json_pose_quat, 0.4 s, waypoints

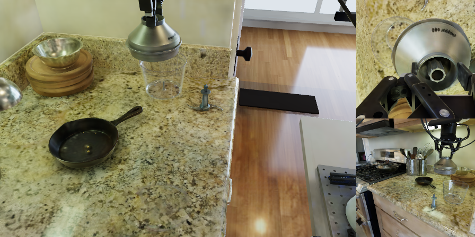R 543 -234 249, 0 0 -100, 0 100 0, 57. Camera 315 467 517, 19 -77 -61, -97 -24 0
{"arm": {"position": [0.543, -0.234, 0.249], "rotation": [0.002, 0.001, -1.000, -0.002], "gripper": 0.057}}

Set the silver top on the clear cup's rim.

{"arm": {"position": [0.543, -0.281, 0.220], "rotation": [0.002, 0.001, -1.000, -0.001], "gripper": 0.017}}
